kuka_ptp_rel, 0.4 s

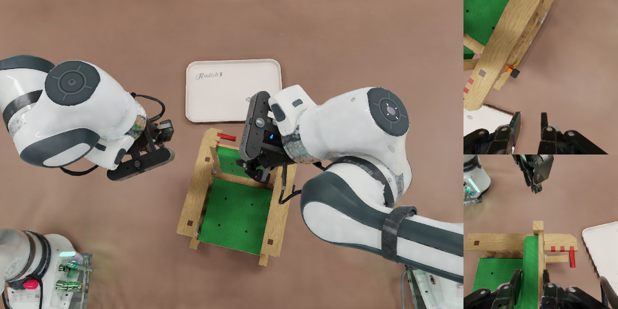R joints 18 -29 51 -144 51 152 -45, 183 -8 315, 15 52 -84, 98 -21 4, 26. L joints -61 -32 3 -154 7 131 99, 226 199 272, 13 -9 -99, -32 94 -12, 24. Camera -82 7 1034, 35 2 -94, -1 -100 -2

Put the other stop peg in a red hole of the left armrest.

R: PTP_REL {A1 -1.31, A2 7.31, A3 -7.72, A4 4.20, A5 3.58, A6 -8.71, A7 -5.95}
R: GRIP(0.3)
L: PTP_REL {A1 -3.86, A2 -3.29, A3 -6.55, A4 -3.17, A5 2.96, A6 -0.29, A7 -1.81}
L: GRIP(72.6)
